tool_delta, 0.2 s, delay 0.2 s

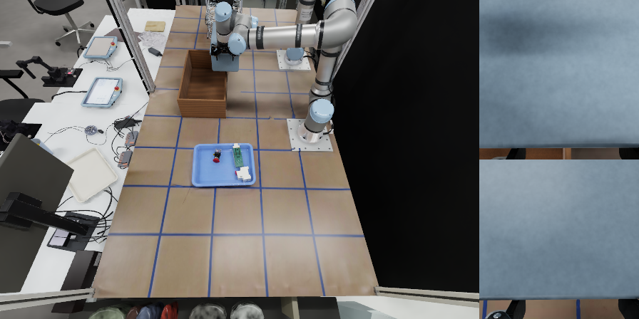R -55 734 1435, 1 95 -32, -100 1 -1, 88. L -54 735 1096, 0 95 32, 100 0 1, 88. Camera 999, 4 86 50, 100 -4 0

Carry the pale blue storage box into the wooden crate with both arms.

R530526507500501499500 L478474490500501500500
